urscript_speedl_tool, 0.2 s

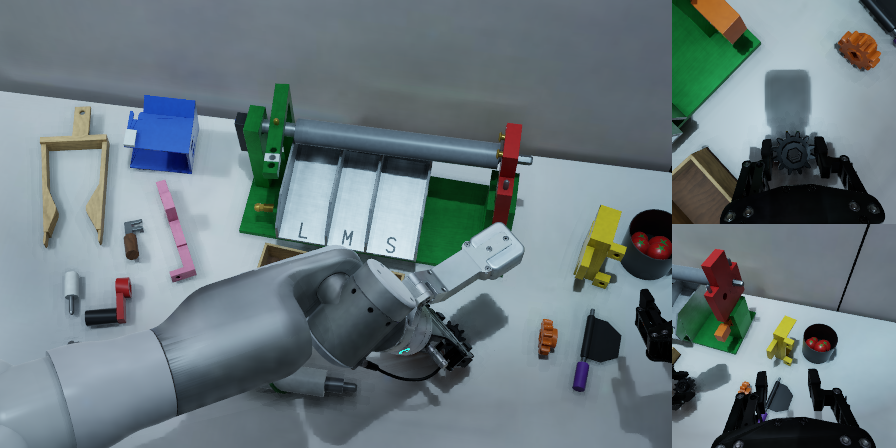R 315 840 388, -10 49 87, 99 -3 14, 37. L 123 1011 428, 41 86 30, 60 -1 -80, 38. Camera 1043, 0 87 49, 100 0 0

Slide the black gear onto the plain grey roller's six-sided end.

speedl(in_tool([-0.026, 0.000, 0.004, 0.02, -0.04, 0.09]), a=5) # right
rq_move(122) # right
speedl(in_tool([0.000, 0.000, 0.000, 0.00, 0.00, 0.00]), a=5) # left
rq_move(255) # left
